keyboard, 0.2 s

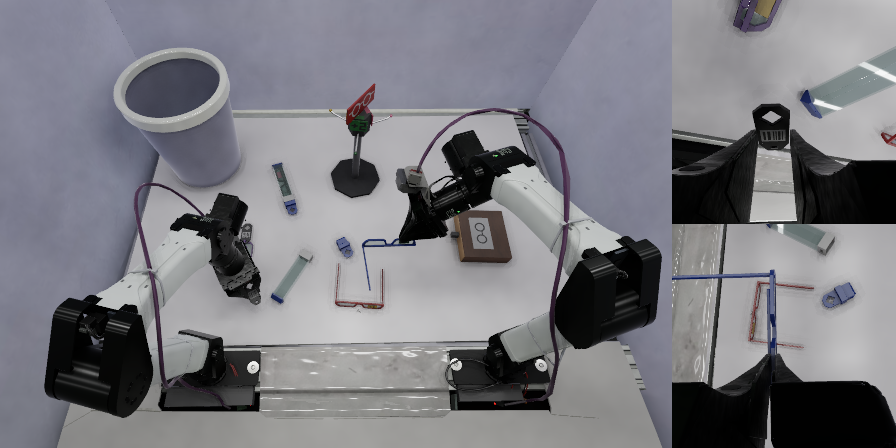R 137 661 343, -83 53 -18, -9 20 98, 3. L -194 785 272, 7 99 7, 87 -10 48, 25. Camera 851, 0 87 49, 100 0 0

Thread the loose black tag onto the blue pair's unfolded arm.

R> f1 k4 e4 x3 L> d19 r21 w8 i2 q3 l4 x25
